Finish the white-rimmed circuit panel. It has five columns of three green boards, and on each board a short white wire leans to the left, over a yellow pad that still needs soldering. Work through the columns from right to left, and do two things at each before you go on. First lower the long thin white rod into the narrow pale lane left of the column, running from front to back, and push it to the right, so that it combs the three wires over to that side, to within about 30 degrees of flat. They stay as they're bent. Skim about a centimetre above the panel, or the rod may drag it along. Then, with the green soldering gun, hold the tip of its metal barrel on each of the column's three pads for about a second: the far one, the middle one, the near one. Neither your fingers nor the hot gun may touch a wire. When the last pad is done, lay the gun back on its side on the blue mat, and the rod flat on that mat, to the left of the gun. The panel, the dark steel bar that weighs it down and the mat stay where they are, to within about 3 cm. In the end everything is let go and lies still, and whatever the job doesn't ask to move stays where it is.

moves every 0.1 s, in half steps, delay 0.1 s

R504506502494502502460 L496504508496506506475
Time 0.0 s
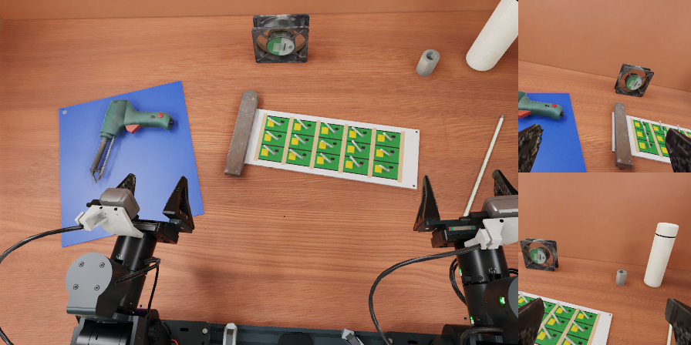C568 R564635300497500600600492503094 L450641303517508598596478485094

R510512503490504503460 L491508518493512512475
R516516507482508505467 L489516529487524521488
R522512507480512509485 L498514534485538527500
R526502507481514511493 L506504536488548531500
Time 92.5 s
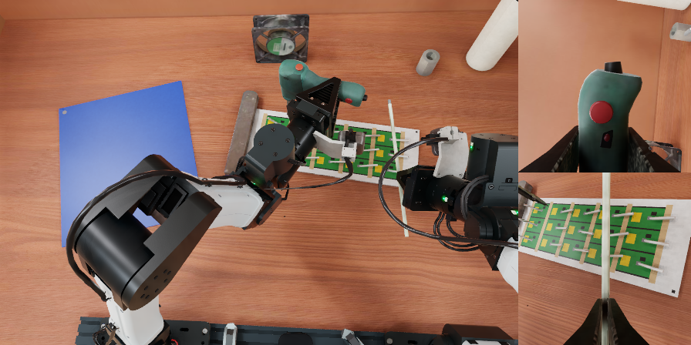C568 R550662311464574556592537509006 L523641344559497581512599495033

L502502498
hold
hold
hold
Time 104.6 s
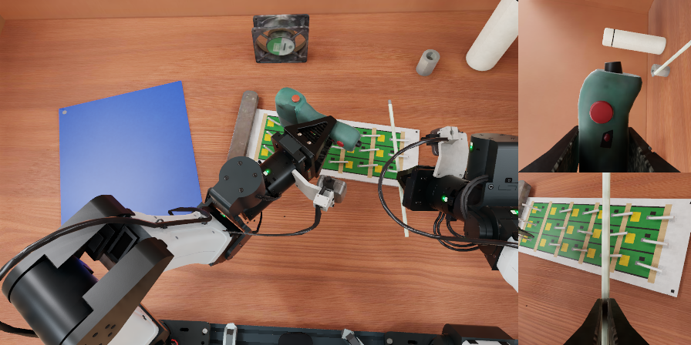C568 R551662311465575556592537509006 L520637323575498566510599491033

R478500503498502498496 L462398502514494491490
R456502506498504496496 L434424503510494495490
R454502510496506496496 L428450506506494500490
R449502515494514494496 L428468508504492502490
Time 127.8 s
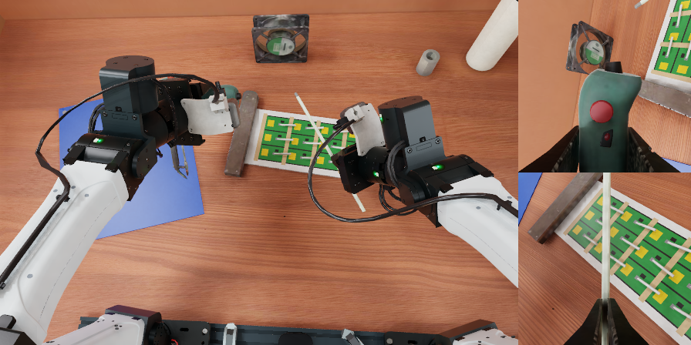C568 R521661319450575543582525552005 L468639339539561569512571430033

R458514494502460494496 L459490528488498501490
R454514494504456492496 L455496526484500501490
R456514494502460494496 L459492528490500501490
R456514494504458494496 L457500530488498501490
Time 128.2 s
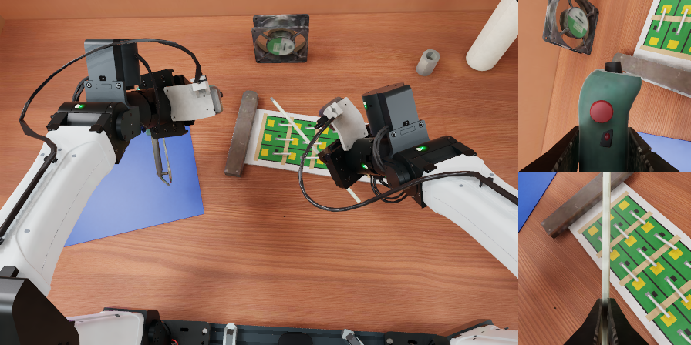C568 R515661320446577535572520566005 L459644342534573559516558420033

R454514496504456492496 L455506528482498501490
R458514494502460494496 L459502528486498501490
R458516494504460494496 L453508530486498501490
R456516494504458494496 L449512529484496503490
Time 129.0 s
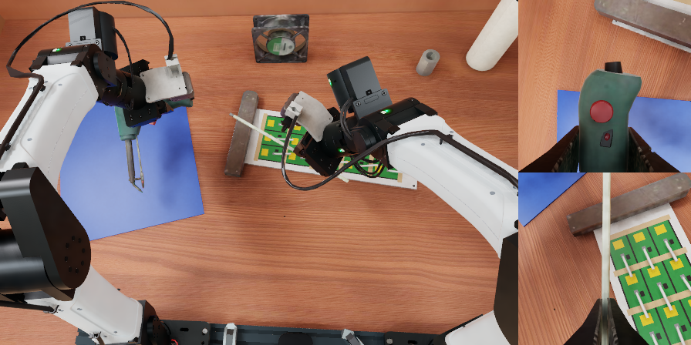C568 R504660323444580519546511588005 L443655347526591533523528407033

R456516494504456494496 L444502533486494505490
R454518492502454492496 L439504527478494505490
R444518499504446492496 L434518535476492505490
R440520499506444492496 L434532533478492507490
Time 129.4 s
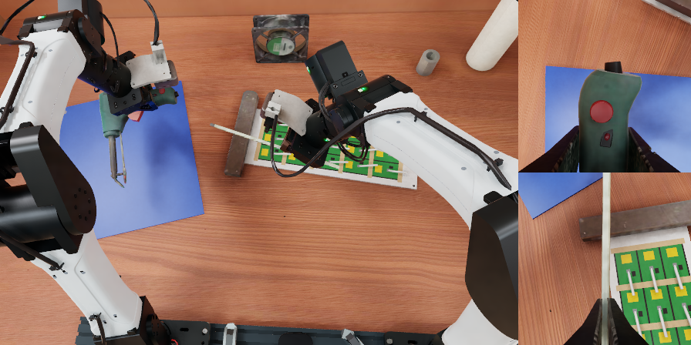C568 R498660324445583510529507596005 L433658351522596518528512405033

R444520499506444494496 L453550518484494505490
R446520497506446494496 L470560508488498503490
R458520496504456496496 L484546501494500500490
R460522496504458498496 L490544503
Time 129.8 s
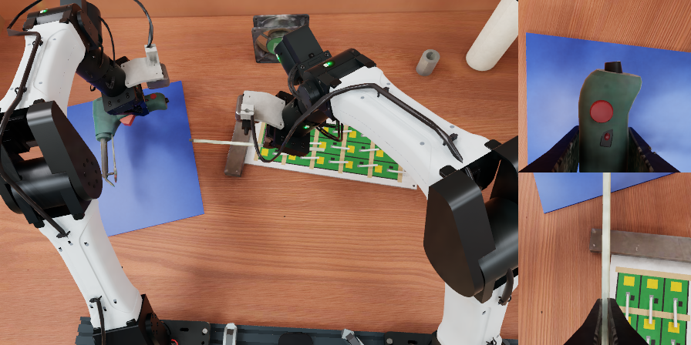C568 R490660326449586499502503600005 L426670353519598506532499405033

R464522494502462496496 L494544500
R466524494500464496496 L497550490498500496490
R472526491500470496496 L499542484494500496490
R472528493500470496496 L499534488
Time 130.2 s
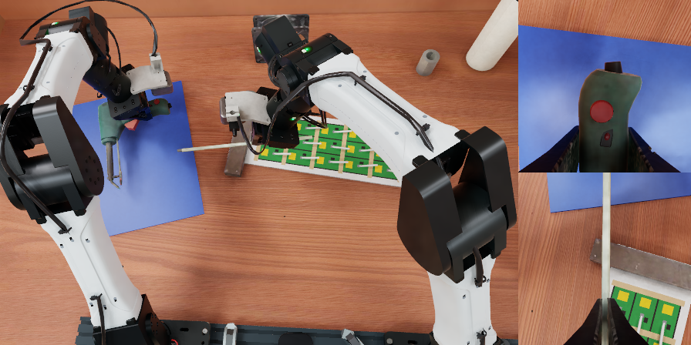C568 R486659327451587494488500599005 L426676354519598507532501405033

R474526493498470494496 L499526490
R472528495498472494496 L499524490
R474532495500474494496 L499522490
R482532493500478496496 L499520490
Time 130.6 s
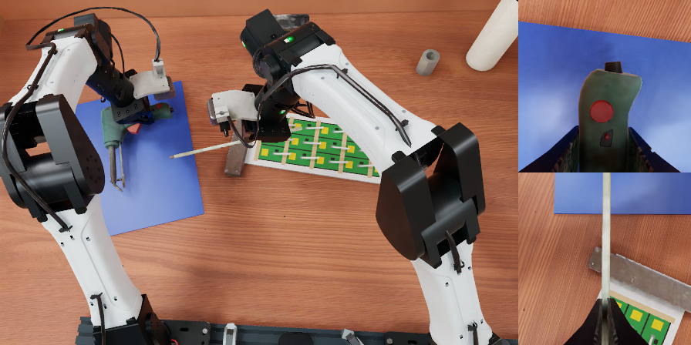C568 R482659328453588490476499597005 L426679354518598507532501405033

R490532491498484496496 L499520490
R495530490494490496496 L499522490
R497530488494492496496 L499520490
R497532488494494496496 L499518490
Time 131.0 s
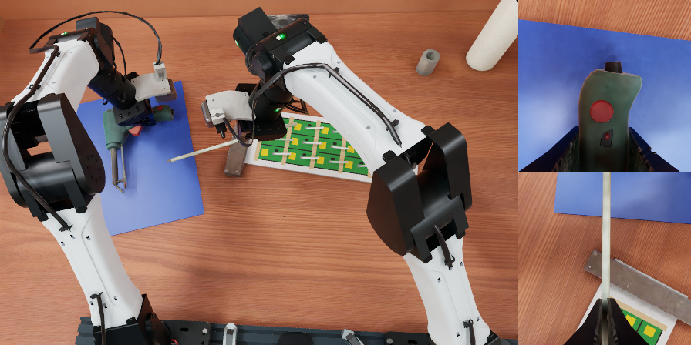C568 R480659328454588489471497596005 L426681354518598507532501405033

R497532488492494496496 L499516490
R499532486492496496496 L500512492
R497522490494498498496 L499510490
R498506494 L499508490
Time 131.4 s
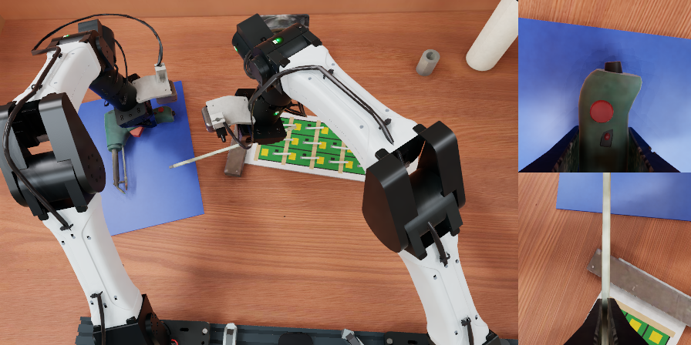C568 R480662327456589486469499595005 L426682354518598507532500405033

R500502494 L499508490
R500502496 L499508490
R500502496 L500504494
R500502496
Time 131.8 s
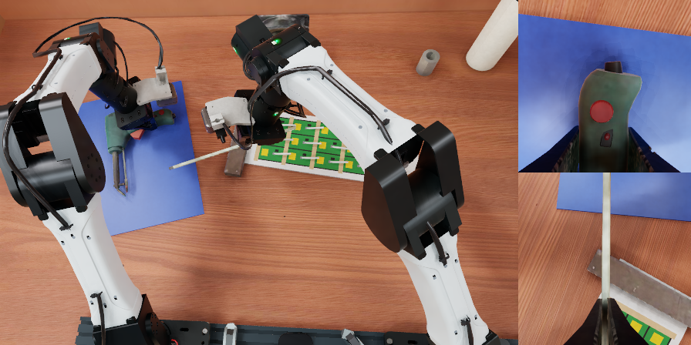C568 R480663327456589486469499595005 L425684353519598505532499405033

R502504496
R502504496
L504498500
L504496500
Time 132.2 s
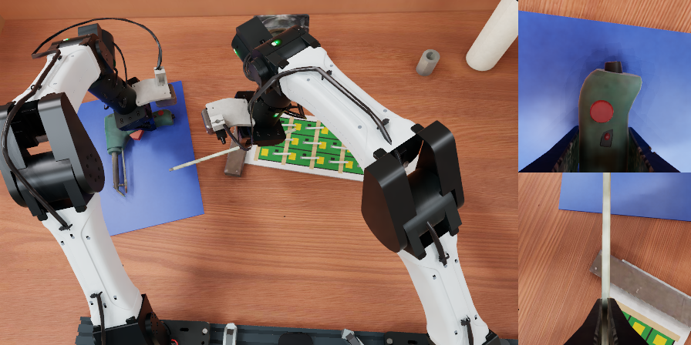C568 R480663327456589485468501595005 L425684353519598506532499405033

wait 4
R500496502
R500496502
R500496502
R500496502
hold
R500496502
R500496502
R500496502
R498496502
R498496502
R498496502 L500498500502500500527
R498496502 L500498500502500500527
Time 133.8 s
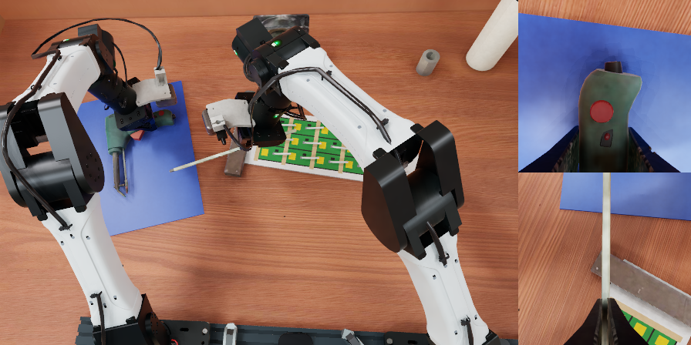C568 R480664326456589484468501595005 L425684352520598506532499405034

R498496502 L500498502502500500523
R498496502 L498496504
L498496504
R498496502 L498498504
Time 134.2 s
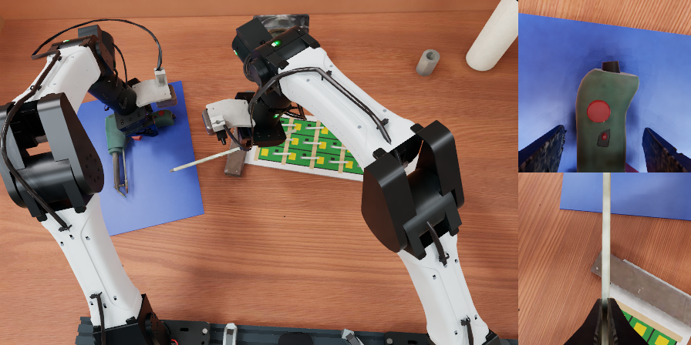C568 R480664326456589484468501595005 L425684352520598506532499405059

R498496502
R498496502
hold
L496474506504500502500
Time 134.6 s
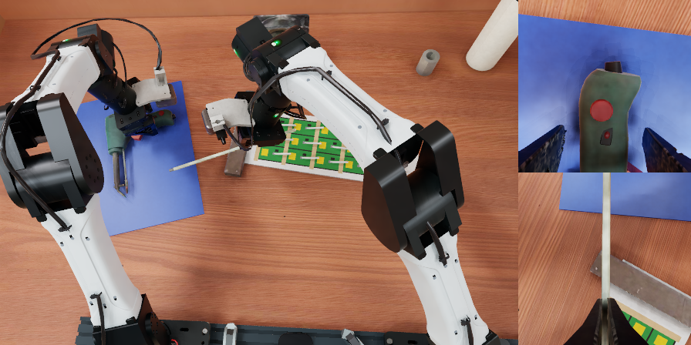C568 R480663327456589485468501595005 L425683353520598506532500405059

L493448512508500502500
L491424518514500503500
L485408529520500505500
L481402519516500503500
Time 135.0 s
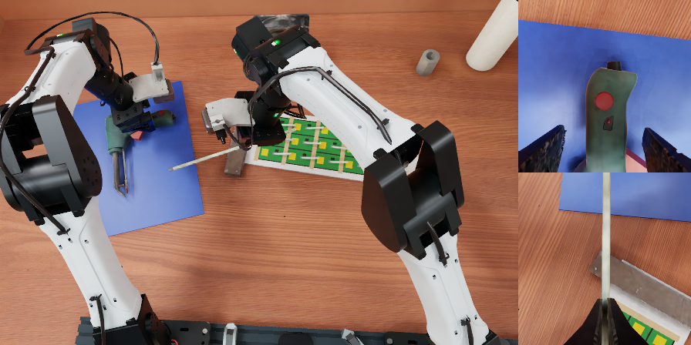C568 R480663327456589485468500595005 L425676354519598511531505405059

L478404507510500501500
L480408497506500500500
L484412493506500500500
L501432472505500490500
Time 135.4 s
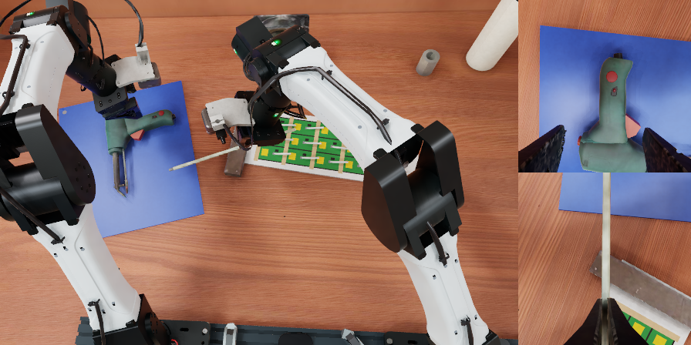C568 R480663327456589485468500595005 L423664353519597512531506405059

L518452451507500482500
L523474445503500478500
L533484440503502474500
L541488438504502470500
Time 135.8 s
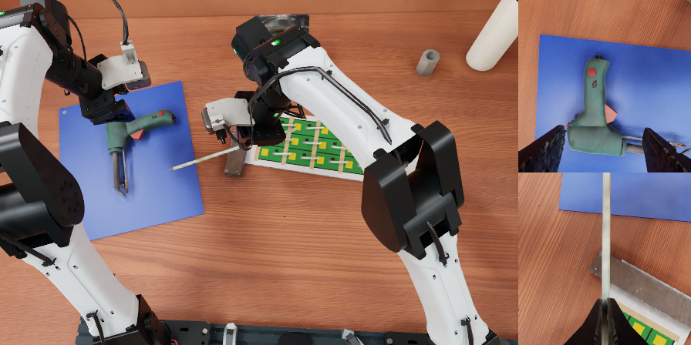C568 R480663327456589485468500595005 L425655345525596515532507405059

L547486432504502466500
L549476431508502466500
L551474433510502463500
L551476433510504463500
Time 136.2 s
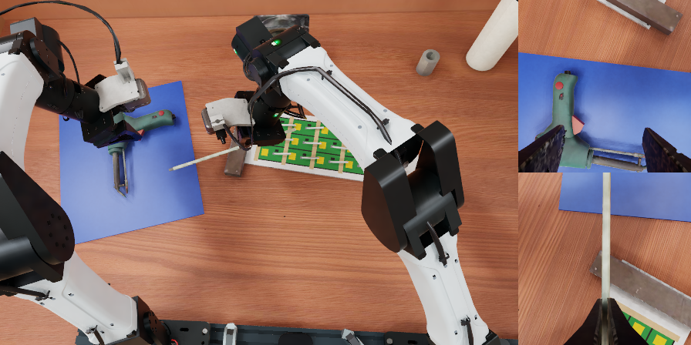C568 R480663327456589485468500595005 L431652333539590517532504405059

L551478433510504461500
L551478433508502462500
L549478437508502464500
L550490451508502468500
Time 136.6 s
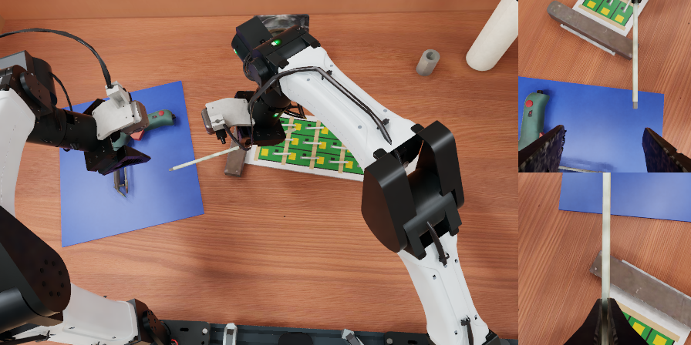C568 R480663327456589485468500595005 L438649320554581521532503405059

L548504461506502470500
L543524482505502476500
L540536496501500482500
L536546502495500486500
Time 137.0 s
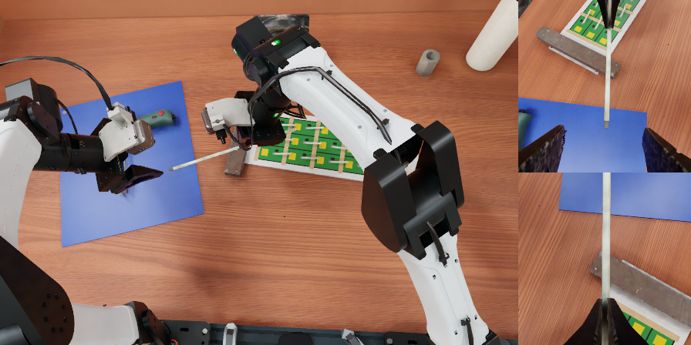C568 R480663327456589485468500595005 L444650315563574525532506405059

L532546500489500489500
L530544500485498489500
L524544499484498491500
L524544497482498491500
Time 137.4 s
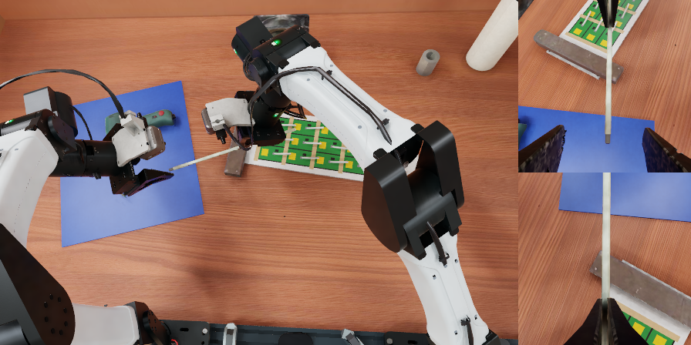C568 R480663327456589485468500595005 L448656316564572527531507405059

L522540497484498491500
L520538499486498491500
L518536497486498491500
L520536497486498493500
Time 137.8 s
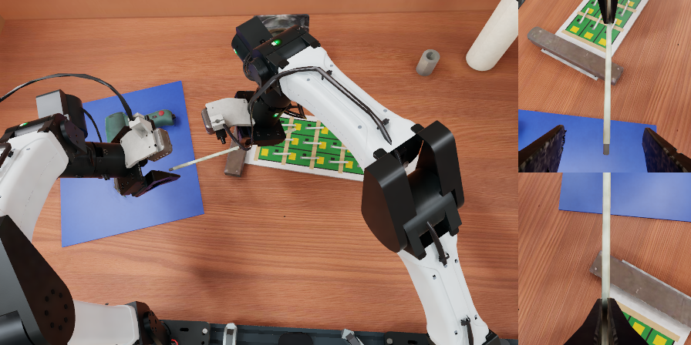C568 R480663327456589485468500595005 L449659317565572526531506405059

L520536497486498493500
L520532495486498493500
L516528493486498493500
L512524493486498493500
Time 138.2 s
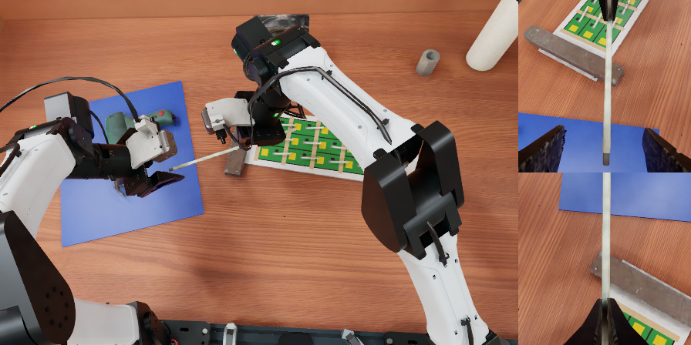C568 R480663327456589485468500595005 L450661317565571526531506405059

L512522495486498493500
L512522495486498493500
L510522495488498493500
L508516496490498495500
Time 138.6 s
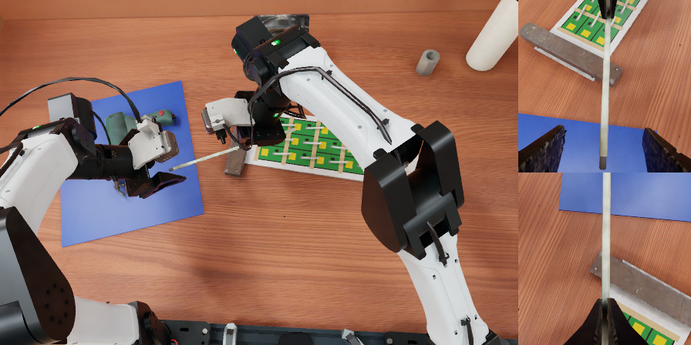C568 R480663327456589485468500595005 L451662317566571525532503405059

L506508498494500496500
L504502498
hold
hold
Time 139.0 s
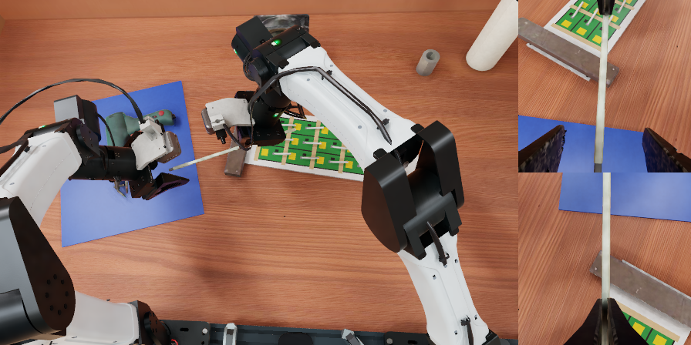C568 R480663327456589485468500595005 L452664317567571523532500405059

hold
L500498500500500500460
L500498502500500500460
L500500502500500500461
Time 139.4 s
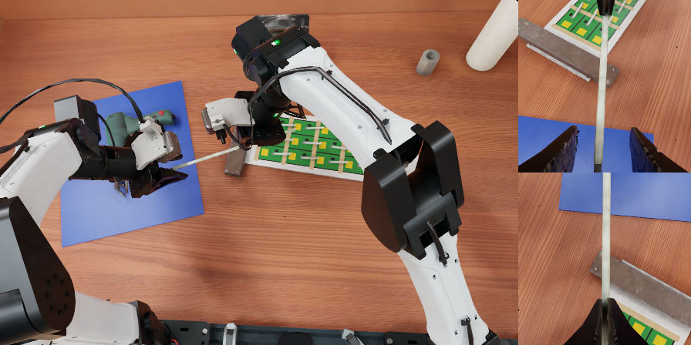C568 R480663327456589485468500595005 L452664317567571523532500405030

L498500502500500500479
L500498502500500500494
L500498502502500500495
L498498502502500500495
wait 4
R500500502502500500540
R500500502500500500540
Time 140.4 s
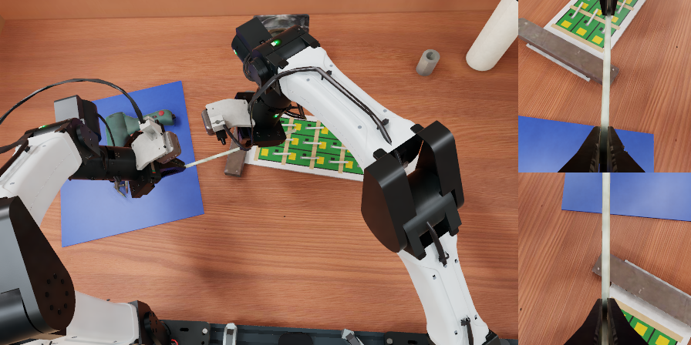C568 R480663326456589484468501595012 L452664317567571522532500405005

R504502498500500498525
R504502498
R504504496
R504502496
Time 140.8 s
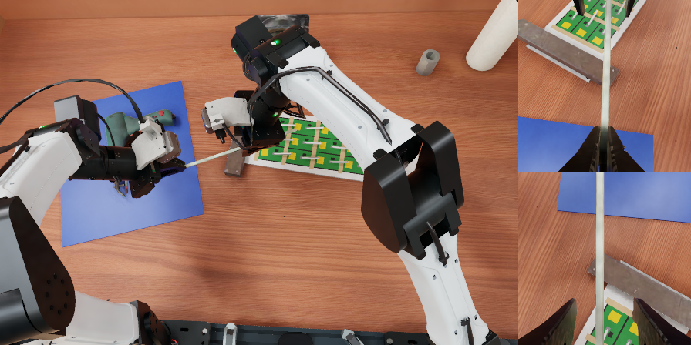C568 R480663327456589486469500595044 L452664317567570523532500405005

R504502496
R510488497
R514472501
R520448509
R523430517
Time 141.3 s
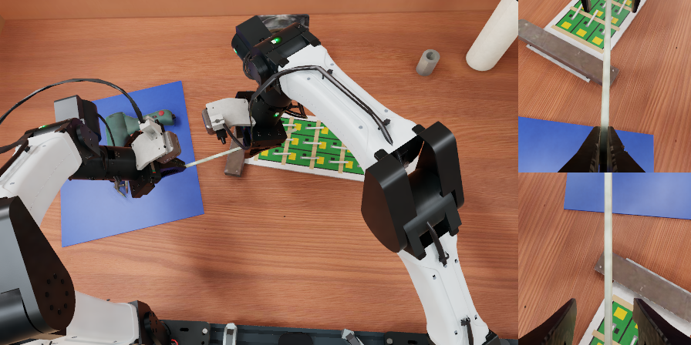C568 R481661326458589484469503595044 L452664317567570523532500405005

R537434516504504504500
R551446515504510504500
R570458502502522502500
R583454486504532504500
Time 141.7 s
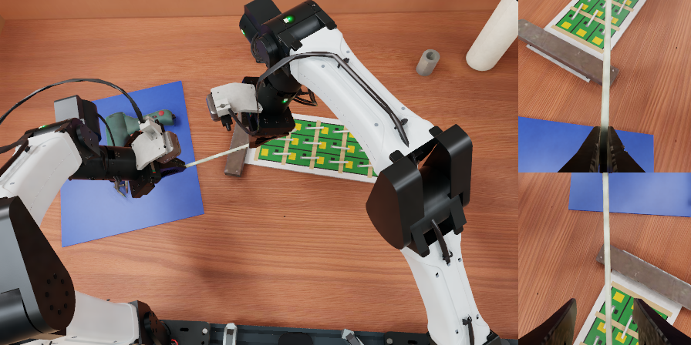C568 R486653327457589485472503596044 L452664317567570523532500405005

R563458487504528504500
R567464483502534502500 L488500499500492502495
R573478482500538500500 L476498495500482502495
R565490483496532498500 L478498493498482502495
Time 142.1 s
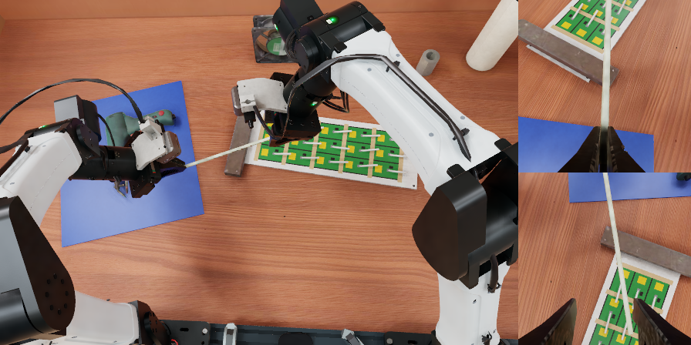C568 R495647324454589494486500599044 L452664317567570523533500406005

R569480486498536500500 L465498488498470500495
R575480482500540500500 L453502484496462500495
R565484483498534500500 L459502484494466500495
R542486494500522500500 L457502484494462498495
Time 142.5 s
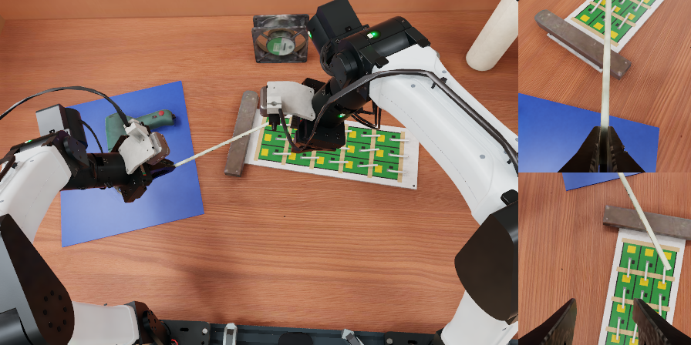C568 R506645321454589501503501600044 L446663316563570533545502411005

R518496501500512500500 L449504483494456498495
R512506499500506500500 L439504477492448498495
R512504499 L437502479492446498495
R512502497 L437504479492446498495
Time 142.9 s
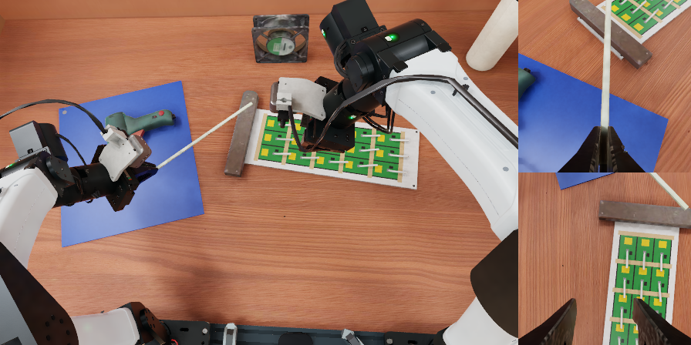C568 R508644320454589503509501600044 L438662315555570546562502422005

R510496499 L435506477492446496495
R506494502 L435508477492444496495
R502496502 L435508477492444496495
L437508477492444494495
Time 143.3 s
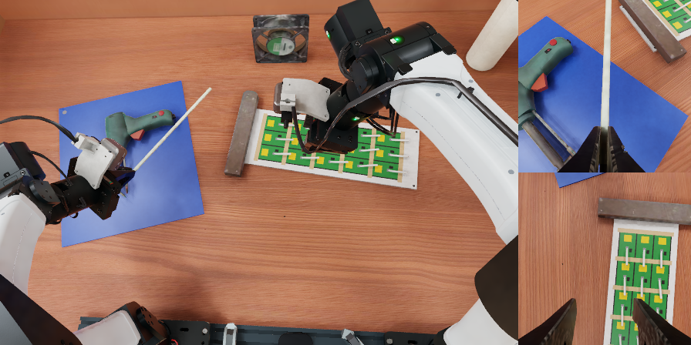C568 R509644320454589505510500599044 L427661313541570559581503441005

L435508477492442494495
L435508477492442494495
L435508475492442494495
L433510475494442494495
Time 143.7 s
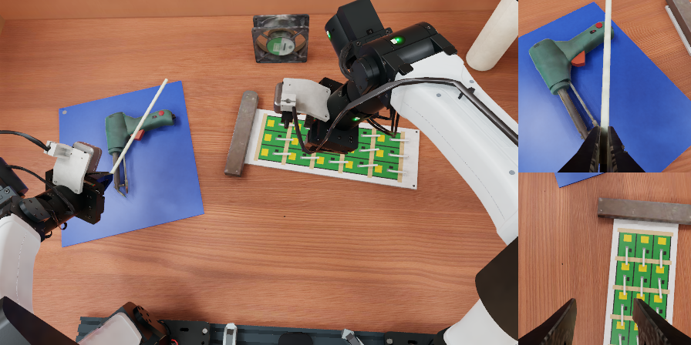C568 R509644320454589505510500599044 L417661311525570567593502464005

L433512473494442494495
L433512473494440494495
L433512473494440494495
L435518475494444494495
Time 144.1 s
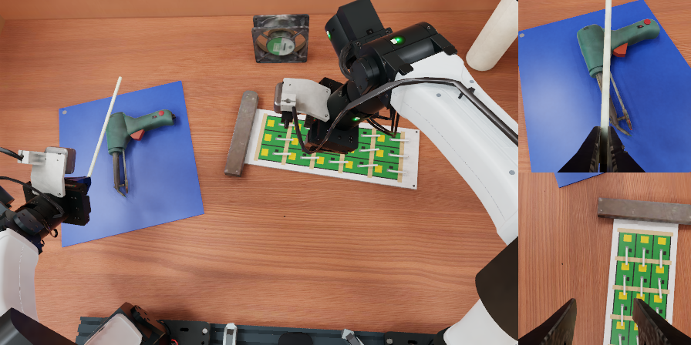C568 R509644320454589505510500599044 L406660309505569572600501492005

L439524473494446494495
L451540474494454494495
L459554476494460494495
L473576477492470492495
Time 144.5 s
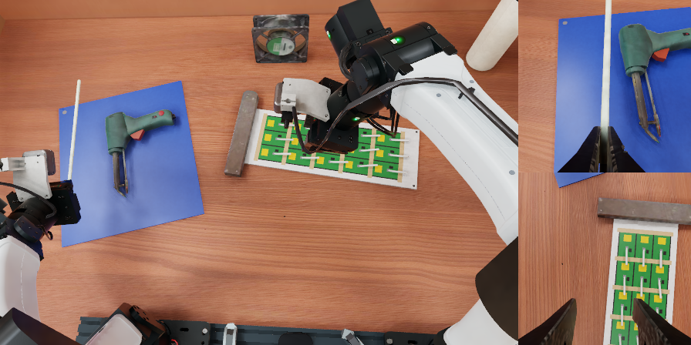C568 R509644320454589505510500599044 L399662309491569572599502510005

L483590477492476492495
L493572478492482492495
L497564478492486492495
L495556484494488496495
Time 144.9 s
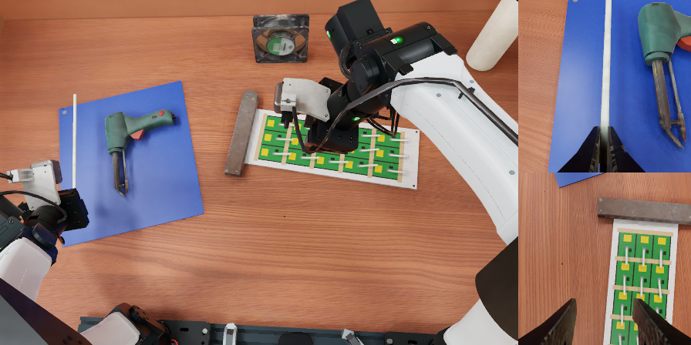C568 R509644320454589505510500599044 L396671308487570571598501518005

L497560482494490496495
L499556480492490494495
L499540482494490496495
L497534482496490496495
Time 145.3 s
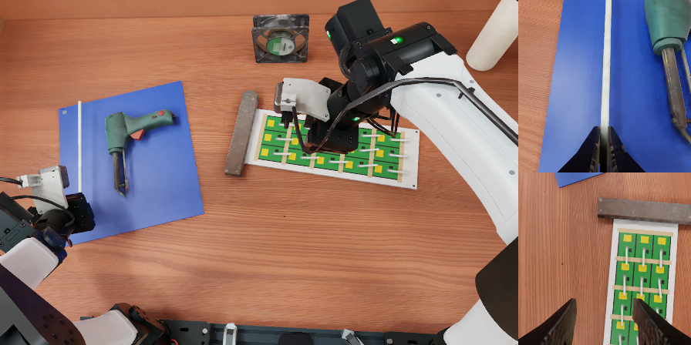C568 R509644320454589505510500599044 L396678308487570570598500518005

L499532482496490496495
L499536482494490496495
L501532484494492496495
L499530484494492496495
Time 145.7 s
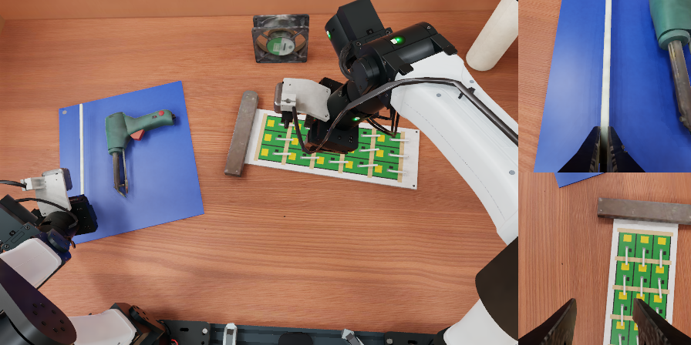C568 R509644320454589505510500599044 L396681308486570570598500519005

L499530484496492496495
L499528484496492498495
L503526482496492496495
L501520482496492496495
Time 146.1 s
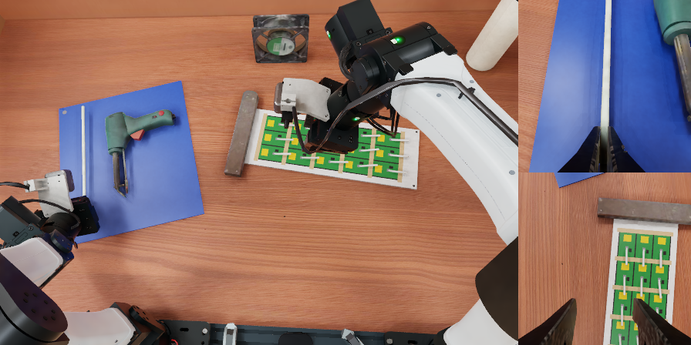C568 R509644320454589505510500599044 L396683308486570570598500519005

L501518484496492496495
L499516486496492498495
L499514486496492498495
L501514484496492498495
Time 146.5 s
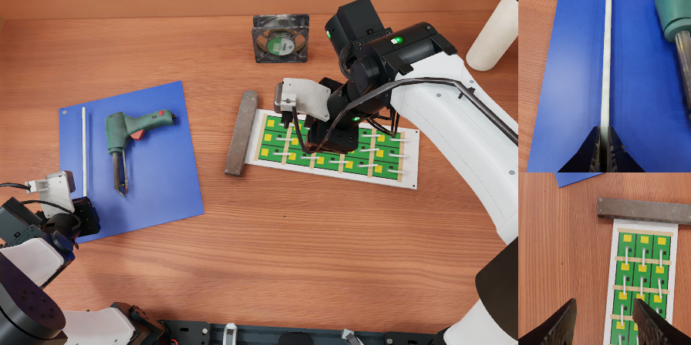C568 R509644320454589505510500599044 L396683308486570570598500519005

L501514484496492496495
L499512488496492498495
L496506492498494498495
L498506494
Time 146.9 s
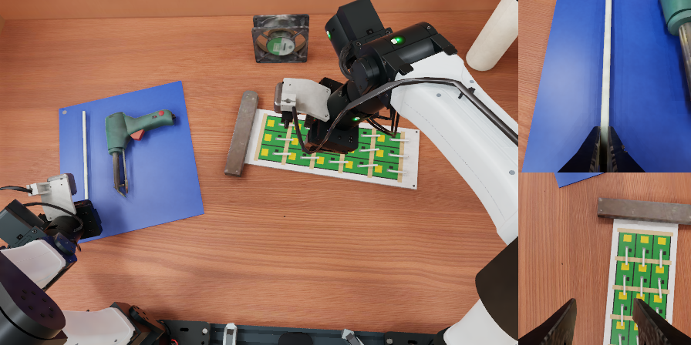C568 R509644320454589505510500599044 L396685306485571569598500521005

L500502496
hold
hold
hold
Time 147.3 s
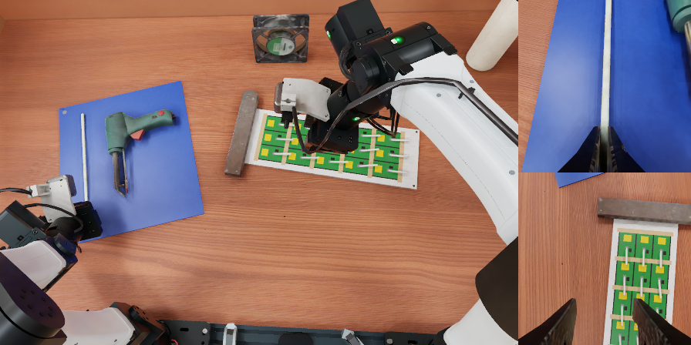C568 R509644320454589505510500599044 L396685306485572568597499523005

L500500500500500500530
L500500500500500502530
L500500500500500500520
hold
